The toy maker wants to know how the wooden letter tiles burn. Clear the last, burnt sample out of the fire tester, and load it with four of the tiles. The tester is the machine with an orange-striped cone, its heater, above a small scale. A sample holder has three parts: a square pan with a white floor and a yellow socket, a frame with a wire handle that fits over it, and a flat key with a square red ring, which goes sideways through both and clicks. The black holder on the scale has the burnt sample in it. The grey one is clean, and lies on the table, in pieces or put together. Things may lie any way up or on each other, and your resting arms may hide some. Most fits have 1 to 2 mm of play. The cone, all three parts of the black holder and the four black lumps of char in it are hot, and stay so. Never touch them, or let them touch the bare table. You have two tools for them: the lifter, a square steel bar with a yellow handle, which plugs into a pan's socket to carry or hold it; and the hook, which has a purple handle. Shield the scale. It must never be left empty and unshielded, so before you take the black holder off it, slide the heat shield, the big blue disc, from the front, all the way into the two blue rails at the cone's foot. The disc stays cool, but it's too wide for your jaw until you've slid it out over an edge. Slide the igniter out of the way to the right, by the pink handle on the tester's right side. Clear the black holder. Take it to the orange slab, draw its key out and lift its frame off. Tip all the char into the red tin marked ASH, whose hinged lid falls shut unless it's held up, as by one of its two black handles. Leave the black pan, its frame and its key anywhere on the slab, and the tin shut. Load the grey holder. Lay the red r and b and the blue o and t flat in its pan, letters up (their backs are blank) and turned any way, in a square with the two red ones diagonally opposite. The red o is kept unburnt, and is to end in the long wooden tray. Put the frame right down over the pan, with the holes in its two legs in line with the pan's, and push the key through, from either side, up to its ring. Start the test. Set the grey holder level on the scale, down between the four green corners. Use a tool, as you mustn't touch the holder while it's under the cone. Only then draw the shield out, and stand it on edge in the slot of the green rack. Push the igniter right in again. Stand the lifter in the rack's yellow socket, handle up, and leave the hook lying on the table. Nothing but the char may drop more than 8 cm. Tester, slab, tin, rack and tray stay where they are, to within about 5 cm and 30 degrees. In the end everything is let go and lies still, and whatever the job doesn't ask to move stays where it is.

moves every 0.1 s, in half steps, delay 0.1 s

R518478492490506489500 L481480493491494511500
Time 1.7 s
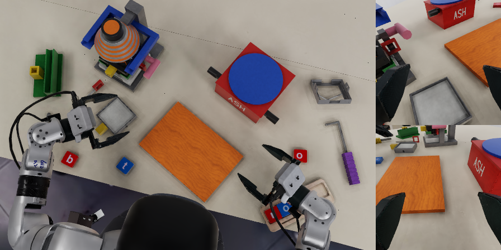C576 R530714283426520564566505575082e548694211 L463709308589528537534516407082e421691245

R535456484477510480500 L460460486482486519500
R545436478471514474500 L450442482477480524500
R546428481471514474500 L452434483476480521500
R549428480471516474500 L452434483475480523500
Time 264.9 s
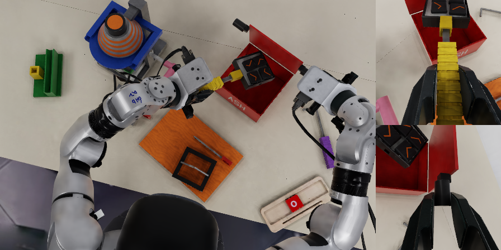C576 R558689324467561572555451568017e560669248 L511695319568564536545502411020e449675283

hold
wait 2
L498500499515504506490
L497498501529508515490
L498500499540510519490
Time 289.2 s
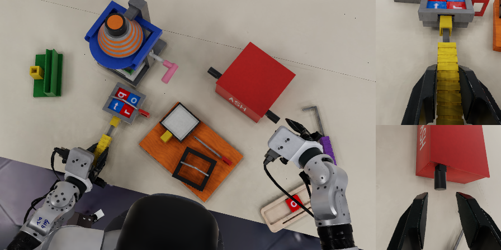C576 R548711302468562572556451567032e563677224 L449723293535547581591502460020e415679221

L502488504
L502490504
L501492505
L501494503
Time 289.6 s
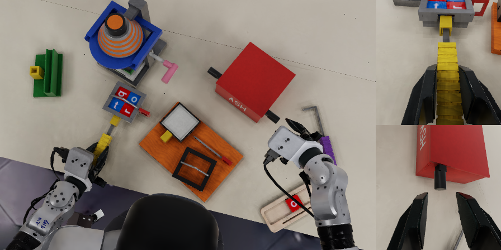C576 R548711302468562572556451567032e563677224 L449722294536545582591502459020e415679220

L502496501
L502496501
hold
hold
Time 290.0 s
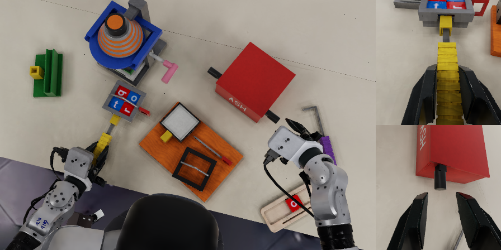C576 R548711302468562572556451567032e563677224 L450721294536544582591502459020e415679220

L483486506499504502490
L464474509497508501490
L451466513497510498490
L447462515499508495490
L447464520500508496490
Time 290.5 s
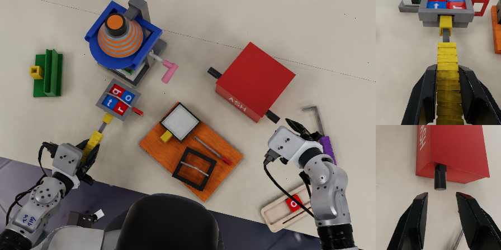C576 R548711302468562572556451567032e563677224 L444717295540546579588503453020e412674221

L446464524499506497490
L451470532
L456478535
L468488527
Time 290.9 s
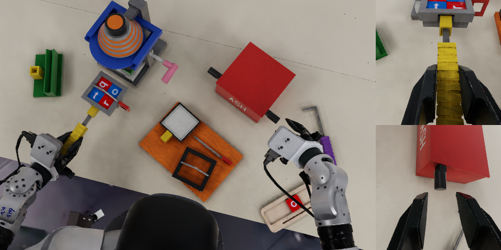C576 R548711302468562572556451567032e563677224 L436712298545546577586502449020e410669224

L480492526
L492494525
L495496527
L494500518
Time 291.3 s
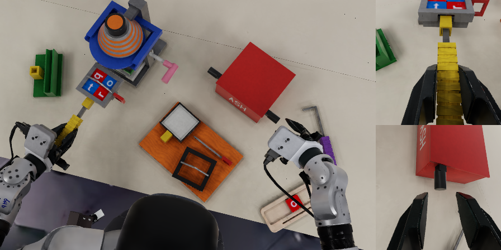C576 R548711302468562572556451567032e563677224 L435711302545545577586502448020e409669227

L495502513
L498500515
L501498519
L501500519
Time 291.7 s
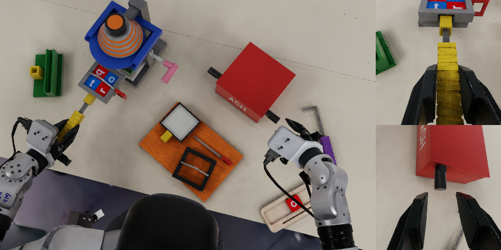C576 R548711302468562572556451567032e563677224 L435711304545546577586502449020e409670229

L498502515
L496500511
L493500508
L494498506
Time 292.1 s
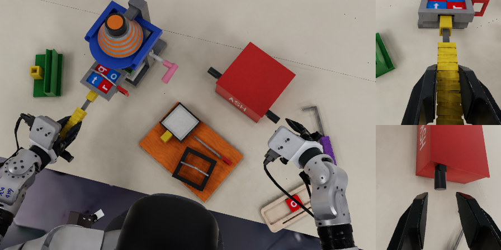C576 R548711302468562572556451567032e563677224 L436711306545546577586501449020e409671231

L494496506
L494496506
L494496506
L494496506
L495496504
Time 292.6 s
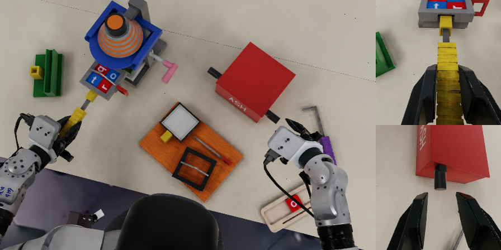C576 R548711302468562572556451567032e563677224 L436711306545546577586501449020e409671231

L498498503
hold
hold
hold
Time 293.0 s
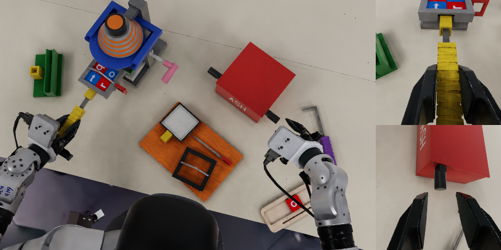C576 R548711302468562572556451567032e563677224 L435711307544546577587501450020e409671231

hold
L504500505
L507500511
L510500515
L510504515
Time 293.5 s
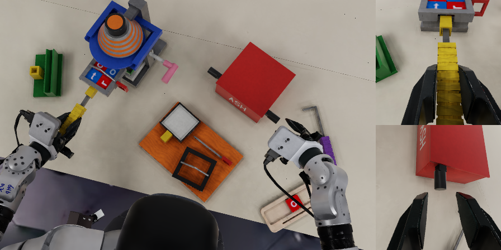C576 R548711302468562572556451567032e563677224 L436710308544545577587501450020e409671232

L510504515
L511504516
L514504520
L517504526
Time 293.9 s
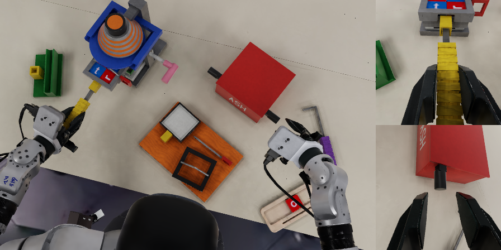C576 R548711302468562572556451567032e563677224 L438710312544545577587501450020e409673236

L519504530
L519506530
L519506530
L519506527
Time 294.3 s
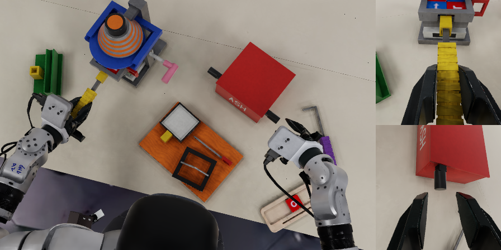C576 R548711302468562572556451567032e563677224 L442710318544545577586501450020e410675241

L512506519
L511506516
L511506516
L511502516
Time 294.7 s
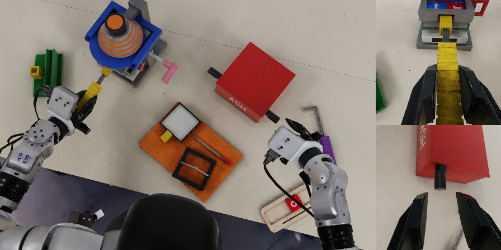C576 R548711302468562572556451567032e563677224 L444711321544546577587501450020e411676245

L509502512
L509502512
L511502513
L510502515
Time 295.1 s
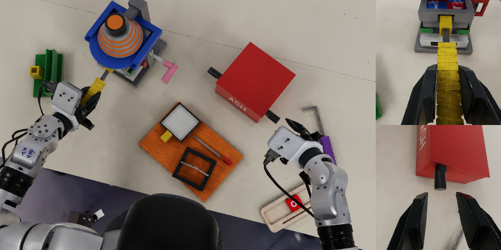C576 R548711302468562572556451567032e563677224 L446711324544546577587500450020e412677248

L507502511
L505500508
L502500504
L502496504
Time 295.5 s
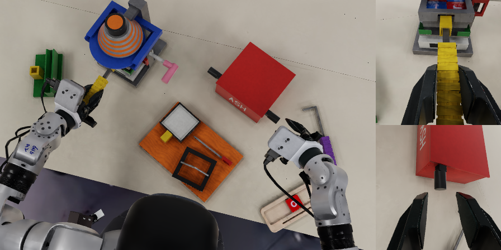C576 R548711302468562572556451567032e563677224 L447712325545547576587499450020e413678249

L502496504
L502496504
L503496502
L503498502
hold
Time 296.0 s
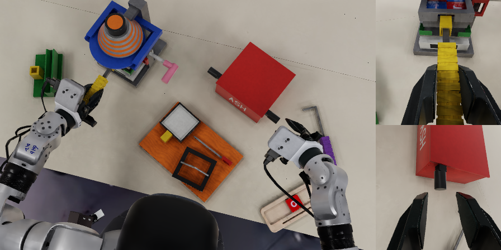C576 R548711302468562572556451567032e563677224 L447712325544546577587500450020e413678250

hold
hold
hold
L498502499502500501490
L497506498
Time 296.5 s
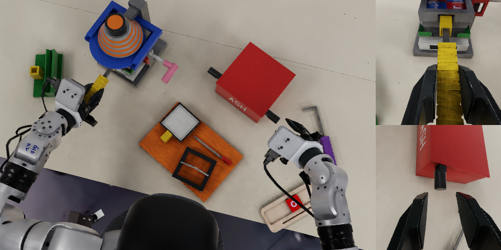C576 R548711302468562572556451567032e563677224 L447712325545546577586500450020e413678250

L497504498
L497504498
L497510498
L498514499
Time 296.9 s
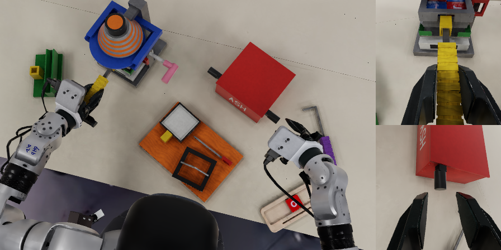C576 R548711302468562572556451567032e563677224 L447712325544546577587501450020e413679249

L497516501
L497510501498502503490
L496504502496504507490
L496500502492506509490
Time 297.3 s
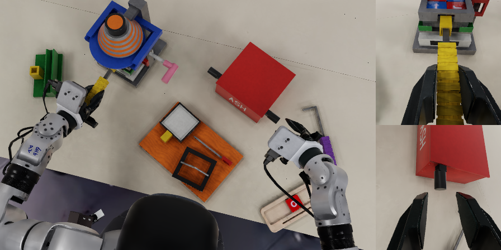C576 R548711302468562572556451567032e563677224 L447714325544546577586501450020e414680250

L496502502493504508490
L497504498494500503490
L497506498
L497504498
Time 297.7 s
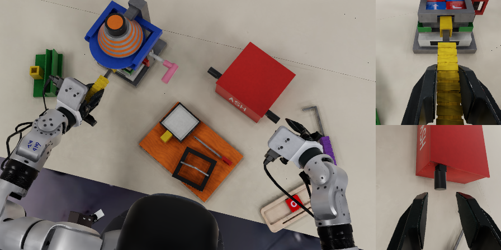C576 R548711302468562572556451567032e563677224 L447714326544550575585503447020e413678251

hold
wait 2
L496502495
L494502490
L492500486
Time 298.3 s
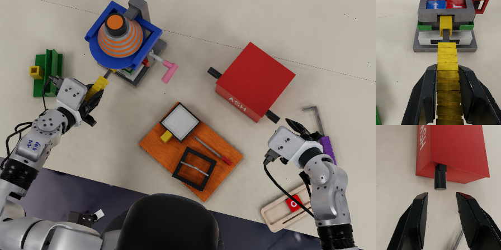C576 R548711302468562572556451567032e563677224 L447714326544551574585503447020e413678251

L492500486
L491500483
L489500480
L488500477
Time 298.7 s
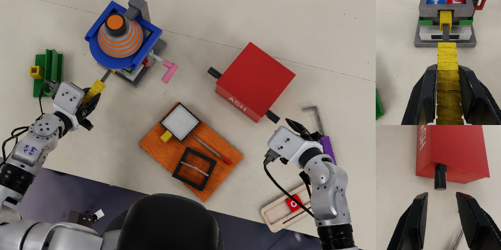C576 R548711302468562572556451567032e563677224 L445714323544551574585504448020e412677248

L487500479
L490498482
L496494491
L498494492
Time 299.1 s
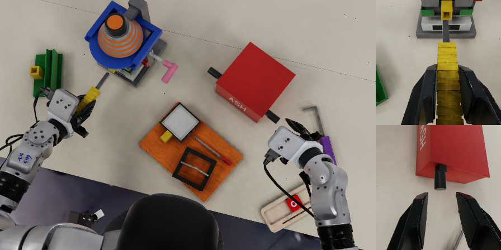C576 R548711302468562572556451567032e563677224 L442715319543552574585504448020e411676245

L494496490
L492498486
L494498487
L498498492
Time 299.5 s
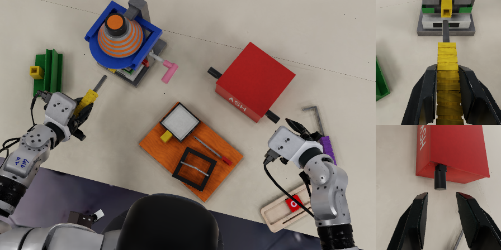C576 R548711302468562572556451567032e563677224 L441714317543551574585504448020e410675243

L499496497
hold
hold
hold
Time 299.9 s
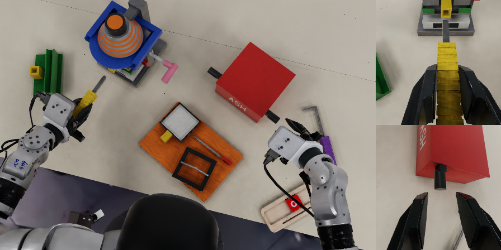C576 R548711302468562572556451567032e563677224 L441714317543551575585504448020e410674243

hold
hold
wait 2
L484496476499502502490
L466490455499506506490
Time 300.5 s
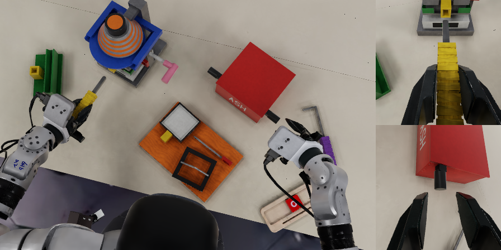C576 R548711302468562572556451567032e563677224 L440714316543551574585503448020e410674242

L467482469504516516490
L480472502511526525490
L484478519512532530490
L476490516509530536490
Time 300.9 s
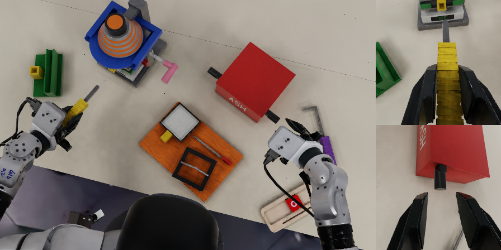C576 R548711302468562572556451567032e563677224 L436711312546554570579512439020e408668239

L476492516507530535490
L476496514506530536490
L475496515506530536490
L475496515506530536490
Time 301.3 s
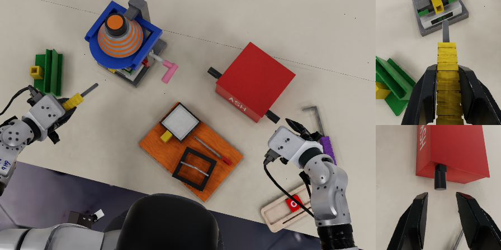C576 R548711302468562572556451567032e563677224 L434709314548560564561529426020e408664244

L473496514506530536490
L471496513505530538490
L471496513505530538490
L470496515505530538490
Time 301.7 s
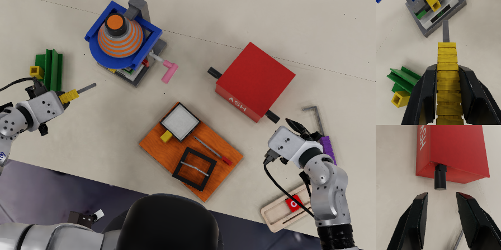C576 R548711302468562572556451567032e563677224 L431707317548567557538543418020e408662248

L469498514505530538490
L466496515505530538490
L467496513505530538490
L466496515505528538490
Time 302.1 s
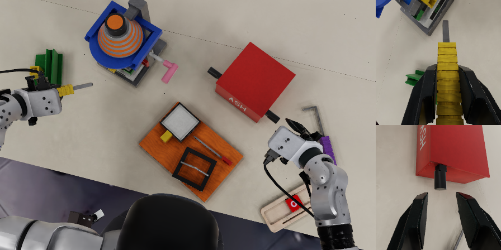C576 R548711302468562572556451567032e563677224 L428705320545573552511553416020e409661252

L464496514505528538490
L464496514505528538490
L465498512505528538490
L468498511505528538490
